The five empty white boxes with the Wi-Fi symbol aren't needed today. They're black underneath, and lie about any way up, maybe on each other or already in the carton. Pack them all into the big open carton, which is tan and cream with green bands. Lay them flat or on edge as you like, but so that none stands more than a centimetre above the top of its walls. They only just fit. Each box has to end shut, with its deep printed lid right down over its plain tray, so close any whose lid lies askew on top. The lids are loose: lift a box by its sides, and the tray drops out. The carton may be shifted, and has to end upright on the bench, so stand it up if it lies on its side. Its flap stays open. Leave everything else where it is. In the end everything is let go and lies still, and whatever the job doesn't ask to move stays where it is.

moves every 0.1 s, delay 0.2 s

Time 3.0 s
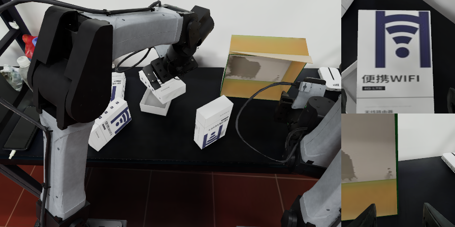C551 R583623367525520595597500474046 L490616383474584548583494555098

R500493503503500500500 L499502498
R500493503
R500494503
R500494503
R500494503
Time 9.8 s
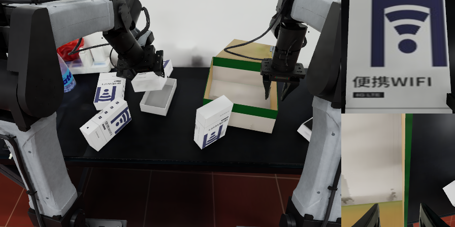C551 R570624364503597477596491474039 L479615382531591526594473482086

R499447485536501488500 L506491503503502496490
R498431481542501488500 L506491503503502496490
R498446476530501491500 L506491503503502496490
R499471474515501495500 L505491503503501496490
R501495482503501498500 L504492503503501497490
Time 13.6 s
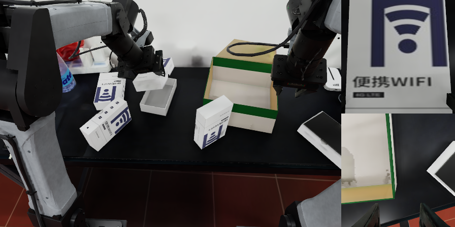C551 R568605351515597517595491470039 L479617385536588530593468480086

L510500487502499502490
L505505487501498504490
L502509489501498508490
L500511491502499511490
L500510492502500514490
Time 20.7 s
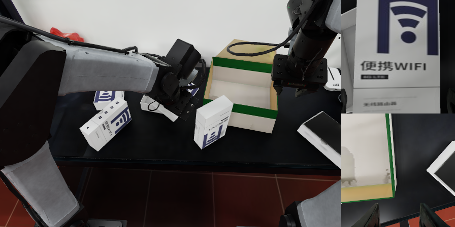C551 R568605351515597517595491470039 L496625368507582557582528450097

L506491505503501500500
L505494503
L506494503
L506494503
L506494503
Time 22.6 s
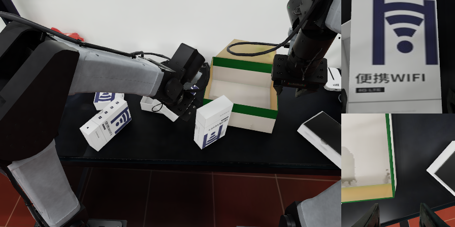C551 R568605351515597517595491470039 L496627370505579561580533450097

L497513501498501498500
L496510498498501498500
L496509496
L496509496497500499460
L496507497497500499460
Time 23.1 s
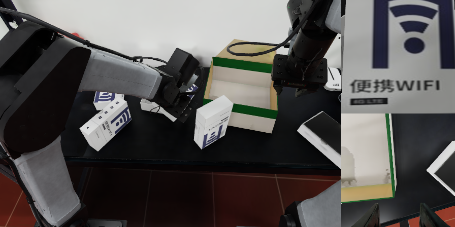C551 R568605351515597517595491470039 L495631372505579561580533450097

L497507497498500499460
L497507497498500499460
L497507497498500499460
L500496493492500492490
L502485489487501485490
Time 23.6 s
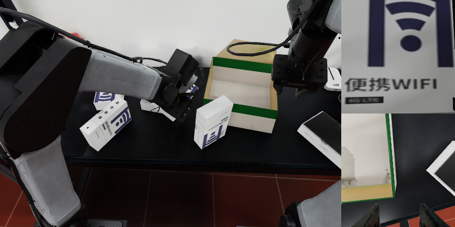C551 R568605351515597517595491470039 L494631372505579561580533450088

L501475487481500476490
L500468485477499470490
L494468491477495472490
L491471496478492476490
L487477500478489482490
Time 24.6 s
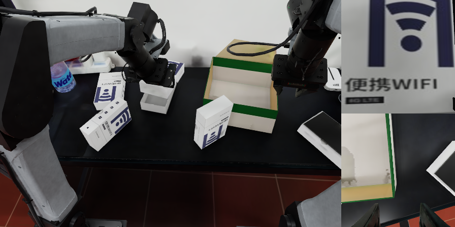C551 R568605351515597517595491470039 L485617379530589535592483465088

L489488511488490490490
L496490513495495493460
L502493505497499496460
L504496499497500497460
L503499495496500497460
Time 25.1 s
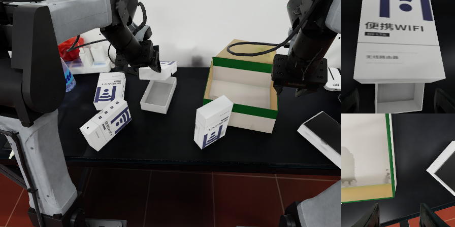C551 R568605351515597517595491470039 L478613387533590529594471481060

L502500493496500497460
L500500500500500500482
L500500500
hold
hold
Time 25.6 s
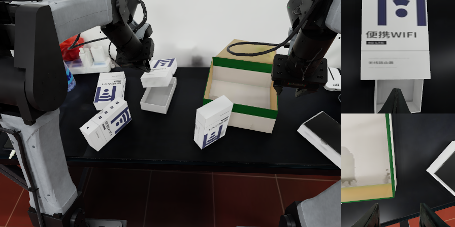C551 R568605351515597517595491470039 L478613388533590529594471481000

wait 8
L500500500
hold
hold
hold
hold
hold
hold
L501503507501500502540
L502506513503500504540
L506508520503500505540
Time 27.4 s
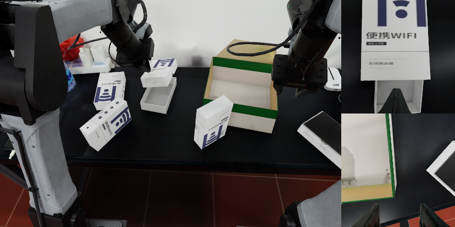C551 R568605351515597517595491470039 L478613388533590529594471481007

L507508524505500506540
L510506524505500505540
L511506521504500505532
L504504518502499503516
L498503514501498501506
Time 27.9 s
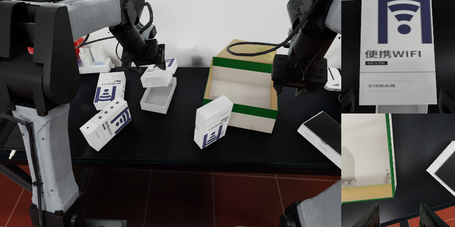C551 R568605351515597517595491470039 L480617394531590530595474480087

L495501508
L496499504
L496498504
L496498504
L496498504
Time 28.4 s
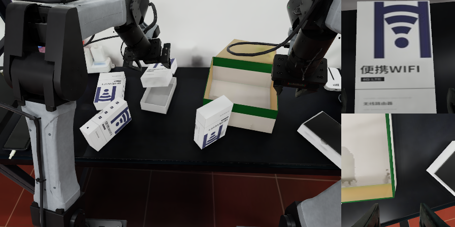C551 R568605351515597517595491470040 L482619397531590531595475479098

L496498504
L496499503
L496499503
L495499503
L495499503
L496499503
L496499503
L496499503
L496499503
L496499503
L496500502
L496501501
L497501500
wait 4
L499508502
L500515504501498501500
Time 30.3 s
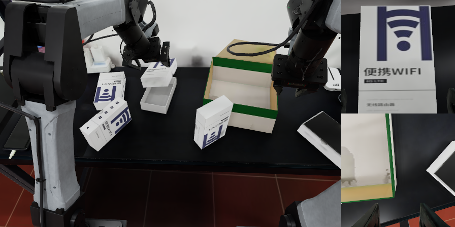C551 R568605351515597517595491470040 L481618398530590531595475480098

L502522503
L504526502
L506526499
L507524499
L506518498500501500500
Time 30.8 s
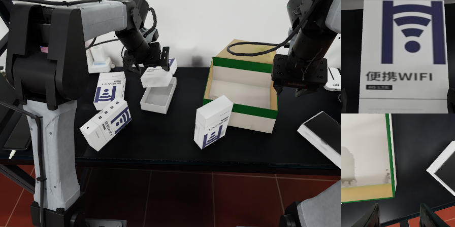C551 R568605351515597517595491470040 L481624398528591531595476482098

L506513498
L507508497
L506506496
L506505496500501500460
L506504496500501500460
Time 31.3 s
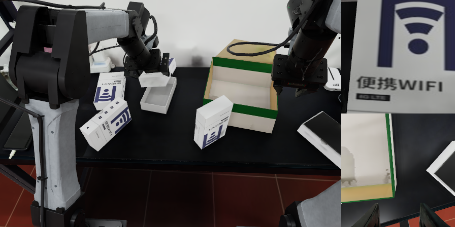C551 R568605351515597517595491470040 L480629398528591531596476483098

L506503496500501500460
L506503496500501500460
L506503496500502500460
L504489493498501495490
L501475490496501490490
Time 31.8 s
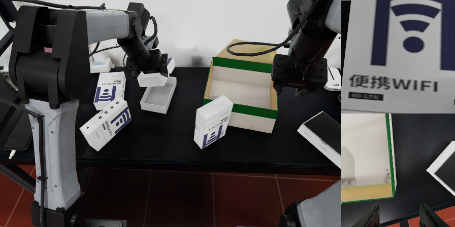C551 R568605351515597517595491470040 L480629398528591531596477483087

L499467489496501488490
L499462489498501487490
L499468486503501490490
L502475483506502493490
L504481476506502495490
L503486476505502496490
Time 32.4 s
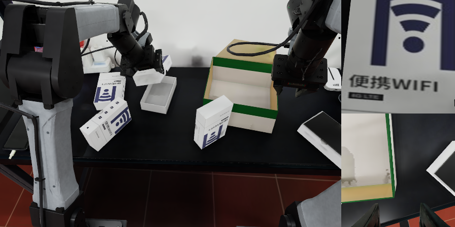C551 R568605351515597517595491470040 L477624395535590527594468486087

L507490479504503497490
L511492483503504498490
L511491491504503498490
L511490495504503498490
L510487497504503498490
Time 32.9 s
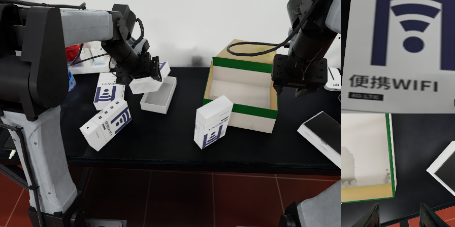C551 R568605351515597517595491470040 L476625386535590526594468486087

L508486498505502498490
L508486498505502498490
L508486498505502498490
L508486498504502498490
L508486498504502498490
L507488498504502498490
L505491498503502498490
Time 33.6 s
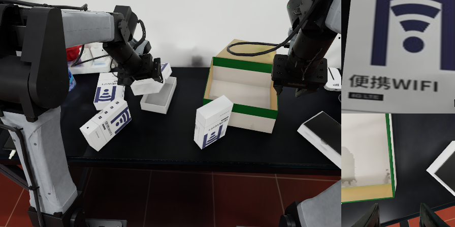C551 R568605351515597517595491470040 L477625386535590526593468485087

L505492499503501498490
L505492499503501498490
L505492498503501498490
L505492498502502498490
L505492498502502498490
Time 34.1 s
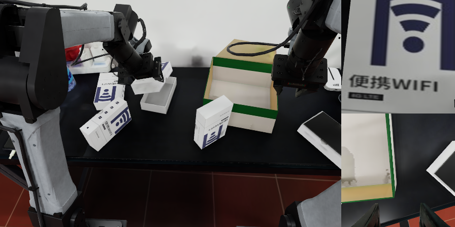C551 R568605351515597517595491470040 L477624386536590527593468485087

L505491499502502498490
L505491499502501498490
L505491499502501498490
L505491499502501498490
L505491499502502498490
L505491499502502498490
L505492499502501498490
L505492499502501498490
L505492498502501498490
L505492498502502498490
L505493498502502499490
L505494498
L505494498
L504494499
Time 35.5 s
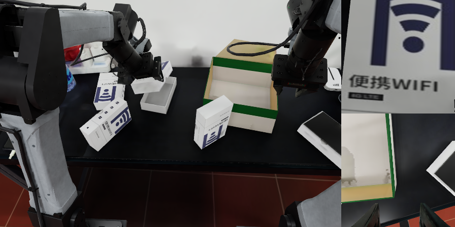C551 R568605351515597517595491470040 L478624386536589527593468484087

L503494499
L503494499
L508494495
L512494492502500501490
L513493489
L511493489502499502490
L507494491502497502490
L505495491501497502490
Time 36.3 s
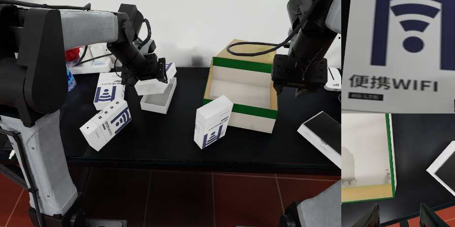C551 R568605351515597517595491470040 L481623383535590527593468483087

L506496490501497502490
L506496490501498502490
L505497490502498504490
L504497491502499505490
L502499492503500507490
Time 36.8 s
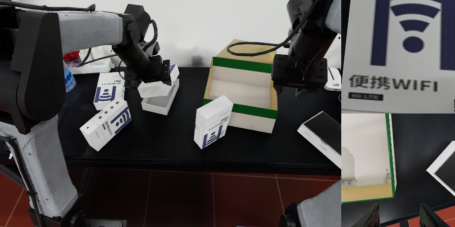C551 R568605351515597517595491470040 L484622380532591528594471485087

L500501493503501509490
L498502492503501511490
L498502492502502512490
L497503490502502512490
L496504489501502513490
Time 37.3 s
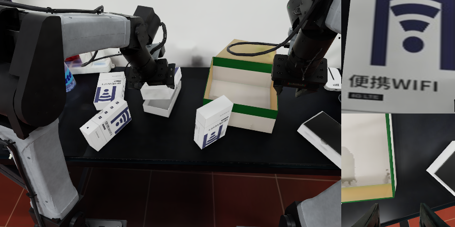C551 R568605351515597517595491470040 L486622377525592529596479483087

L496505489501502513490
L496506489501502513490
L497507491501502513490
L497508493502502512490
L500504498505501508490
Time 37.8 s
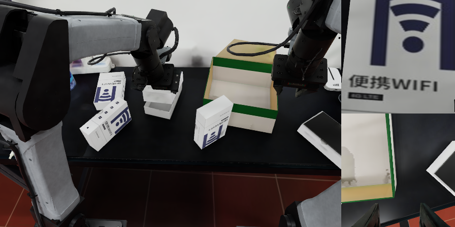C551 R568605351515597517595491470040 L487623375515594531597492479087

L503501502508501504490
L503502501509500501490
L503503500510500499490
L503502499510499498490
L503502499509499498490
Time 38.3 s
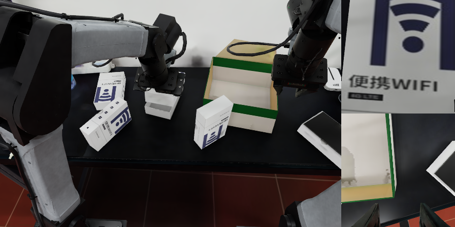C551 R568605351515597517595491470040 L488624375510592538597499477087

L504502498509499498490
L503503498509499497490
L503503498509499497490
L503503498509499497490
L504503498508499498490
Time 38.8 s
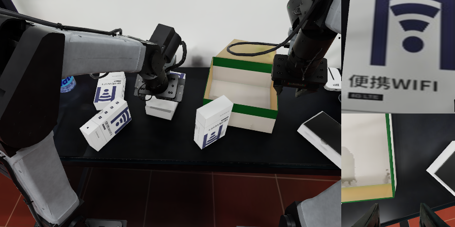C551 R568605351515597517595491470040 L489626373512588547597499477087

L504503497508500498490
L503504496507500498490
L503505495507500498490
L501511495504500499490
L501517494
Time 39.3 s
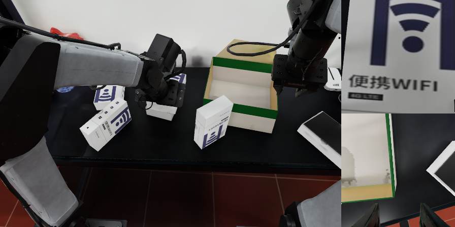C551 R568605351515597517595491470040 L489627372514583555597499477087

L496521495498499501490
L492525495495499501490
L492525494494499502490
L493525493494499502490
L493525493494499502490
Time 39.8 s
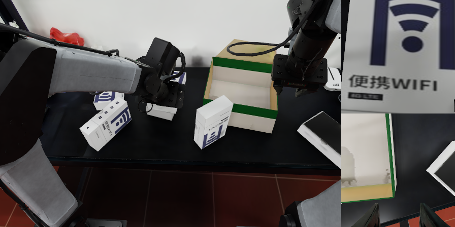C551 R568605351515597517595491470040 L489626372515579559597498478087

L493525493494499502490
L493525493494499502490
L493524493494499502490
L493525493494499502490
L493525493494499502490
L497511496497500501490
L500498500500500500490
L500493497501501502490
L501487494502502503490
L501487490503504506490
L502487488505505508490
L501492490505504507490
L497498492503502507490
L494507496502501505490
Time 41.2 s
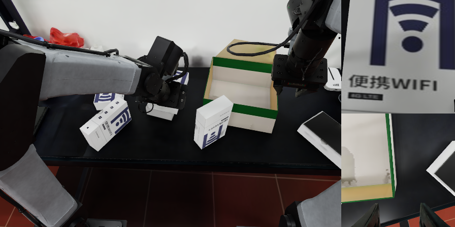C551 R568605351515597517595491470040 L491623369515579560597501474087

L494512499502500504490
L496514500502500503490
L498513503503500502490
L500510505503500502490
L499509504502500502490
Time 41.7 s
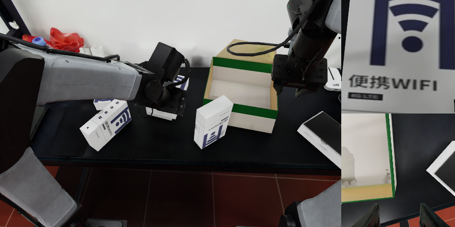C551 R568605351515597517595491470040 L490625367514579560596504472087

L499507503502500503490
L498505503502500503490
L498506502502500503490
L498506502
L498506501
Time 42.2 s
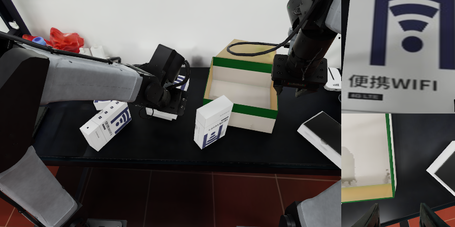C551 R568605351515597517595491470040 L491626368514578561596504473087

L498506501
L498506501
L498506501
L498506501
L499506501
L500505501
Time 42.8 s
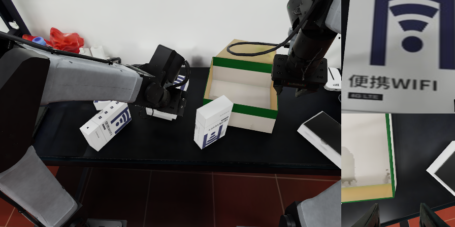C551 R568605351515597517595491470040 L490626368513578561596505473087

L500505501
L499504501
L499504501
L499503500
L499503500
L499503500
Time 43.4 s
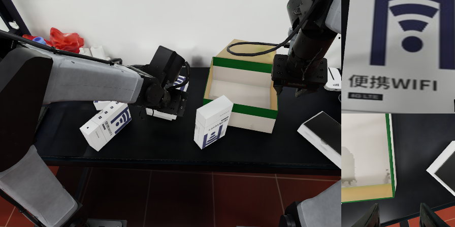C551 R568605351515597517595491470040 L490627368513578562596506473087

L499503500
L500503500
L500503500
L500503500
L499503500
L499502500
L499503499
L499502499
L498502503499500500490
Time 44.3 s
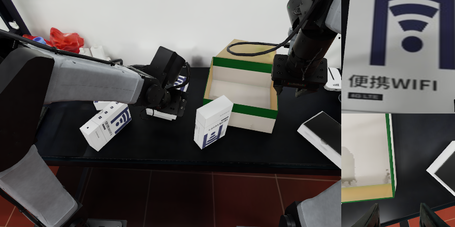C551 R568605351515597517595491470040 L490627368512577562596507473087

L496502506499500499490
L496501509
L497500510499501498490
L497501511498500497490
L497501511498500497490
L497501510498501497490
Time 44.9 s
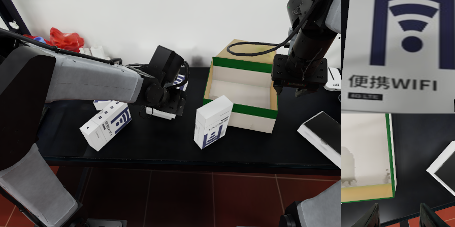C551 R568605351515597517595491470040 L490627370513577563596507472087

L497502509497501498490
L497503509497501498490
L497504508497500498490
L497505507497500498490
L497505507497501498490
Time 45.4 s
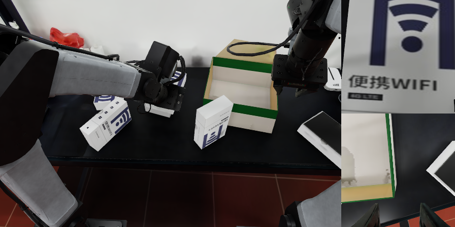C551 R568605351515597517595491470040 L488627373513577563596506472087

L496506507496501497490
L496507507496501497490
L496509505494500497490
L497511503493501497490
L496514501492501497490
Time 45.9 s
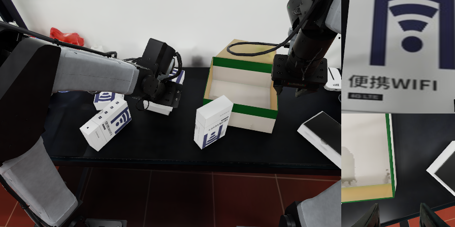C551 R568605351515597517595491470040 L487627376514577563596505472087

L496516498491501497490
L495519497490501497490
L494521496489500498490
L495522494489501499490
L496523491490501500490
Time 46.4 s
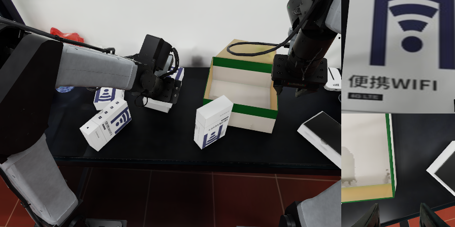C551 R568605351515597517595491470040 L487626379517576562596502472087

L496524489490501500490
L496523488490500500490
L496523488490500500490
L496523488490500500490
L496523488490500500490
L496523488490500500490
L496523488490500500490
L496523488490500500490
L499511493497501503490
L502498497505501507490
L502498495506501510490
L502498495508501511490
L500496496507500509490
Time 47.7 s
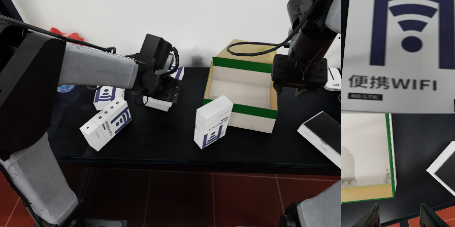C551 R568605351515597517595491470040 L487627380515576563596505471087

L498494499507499507490
L495493502505499504490
L494493505504499502490
L492493506503499501490
L492493507
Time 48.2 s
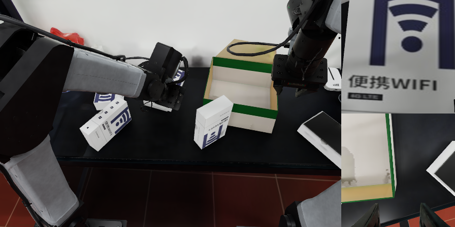C551 R568605351515597517595491470040 L488628377508574567594517470087

L491493507
L489494507
L489494507
L491494507
L494494508
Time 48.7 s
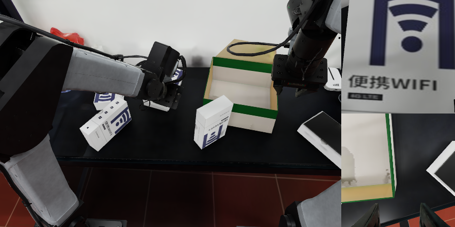C551 R568605351515597517595491470040 L486627379507573568594519470087

L496494509
L498495510
L499495512
L500495511501501497490
L501494510501501497490
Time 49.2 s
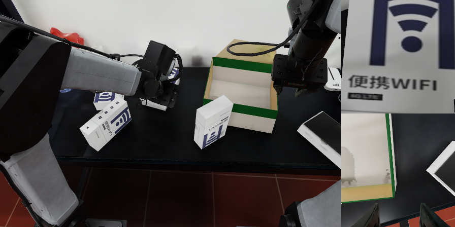C551 R568605351515597517595491470040 L484627380506573568593520471087

L501494508
L502494507
L502494507
L502494507
L502495507
L502494507
L502494507
L502494507
L502495507
L502494507
L501495506
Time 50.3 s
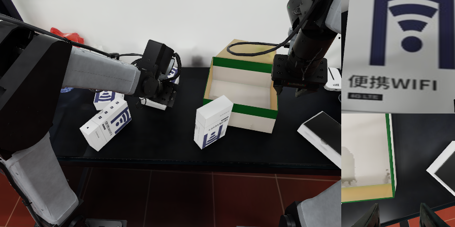C551 R568605351515597517595491470040 L484627381506573568593520470086

L501495505
L501495505
L501496505
L501495505
L501495505
L501495505
L501495505
L501495505
L501496504
L501498502
hold
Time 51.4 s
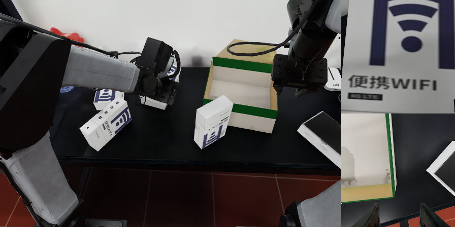C551 R568605351515597517595491470040 L484626382508572569594518470086

hold
hold
L501500501499500497490
L501499502499501494490
L500500503498501492490
L499500503497501491490
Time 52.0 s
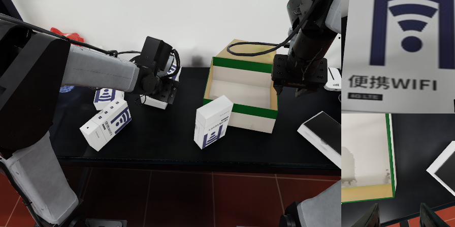C551 R568605351515597517595491470040 L484626383509572568594517470086

L499501503497502490490
L500502502496502489490
L500503502496501490490
L500504501495501490490
L498508498493500493490
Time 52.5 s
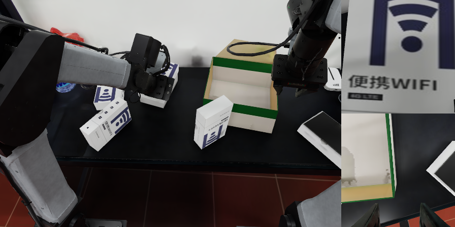C551 R568605351515597517595491470040 L482627384516574566595507468086

L496511496491500496490
L497511495490499499490
L498512494489499502490
L499511495489499503490
L500510496489499503490
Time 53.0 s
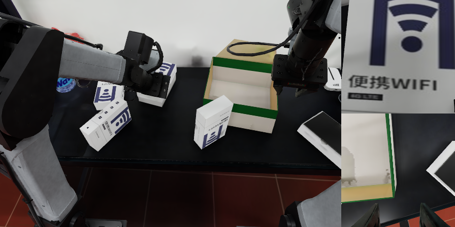C551 R568605351515597517595491470040 L480628386521576561595499468086

L499511497490499502490
L499513496491499502490
L499515495494500501490
L499516496496499501490
L498517494496500501490
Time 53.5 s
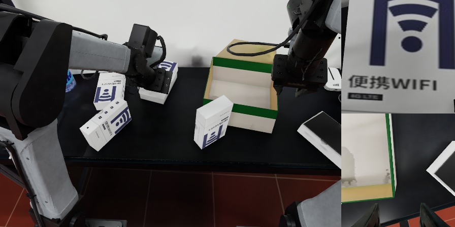C551 R568605351515597517595491470040 L482629389520580557595499469086

L498518493495501501490
L498517492495501501490
L498517491495501502490
L497517491495501502490
L497517491494500502490
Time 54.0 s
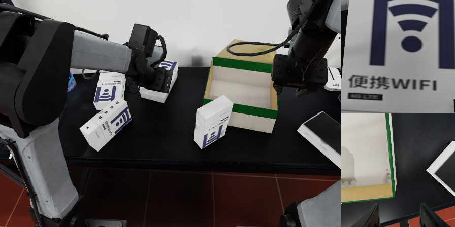C551 R568605351515597517595491470040 L482629390520579558595499469086

L497517490494500502490
L497517490494500502490
L497517490494500502490
L497517490494500502490
L497517490494500502490
L497517489493500502490
L497518489491500503490
L498519489489500504490
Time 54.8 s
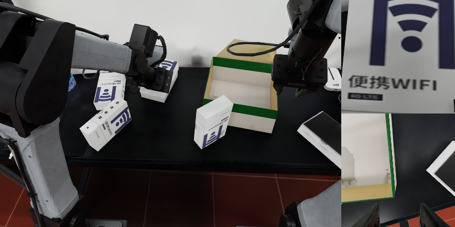C551 R568605351515597517595491470040 L482629391521579558595499468086

L497520488488500504490
L496521485489500504490
L494522482490500503490
L494523480491500503490
L494525480492500503490
